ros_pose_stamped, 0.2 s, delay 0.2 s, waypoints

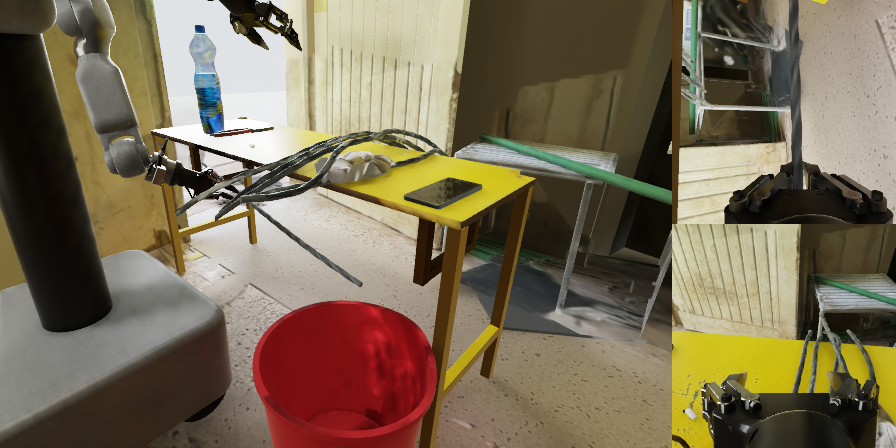R 420 -196 247, 82 14 -55, 15 -99 -2, 88. L 441 45 -135, 80 -39 -45, -43 14 -89, 11. Camera -146 -869 239, 67 62 -40, 68 -73 1
right_pose: {position: {x: 0.4202, y: -0.1955, z: 0.2472}, orientation: {x: -0.879, y: -0.061, z: -0.470, w: 0.045}}
right_gripper: {position: 0.0878}
left_pose: {position: {x: 0.4414, y: 0.0447, z: -0.1353}, orientation: {x: -0.476, y: 0.707, z: -0.451, w: 0.264}}
left_gripper: {position: 0.0112}

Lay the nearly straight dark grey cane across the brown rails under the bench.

left_pose: {position: {x: 0.4908, y: 0.0450, z: -0.1326}, orientation: {x: -0.509, y: 0.648, z: -0.464, w: 0.325}}
left_gripper: {position: 0.0000}
